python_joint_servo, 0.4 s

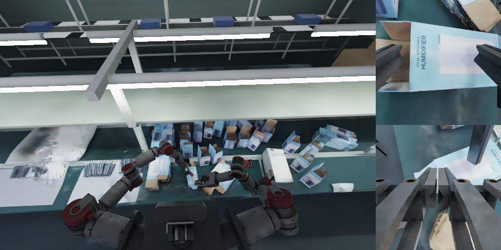R joints 137 -74 -106 -115 60 109 -6, 272 -86 138, 16 58 -80, 97 -26 0, 2. L joints 14 102 -28 -36 -85 71 23, 385 -56 86, -17 -52 -83, -95 -13 28, 82. Camera -96 -27 1210, 65 -1 -76, -3 -100 -1
right.servo_j([2.384, -1.288, -1.856, -2.002, 1.045, 1.897, -0.109])
right.gripper.move(0.002)
left.servo_j([0.240, 1.780, -0.496, -0.628, -1.487, 1.241, 0.399])
left.gripper.move(0.082)

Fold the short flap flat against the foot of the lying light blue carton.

right.servo_j([2.379, -1.300, -1.869, -1.999, 1.022, 1.888, -0.103])
right.gripper.move(0.001)
left.servo_j([0.238, 1.793, -0.495, -0.601, -1.492, 1.235, 0.414])
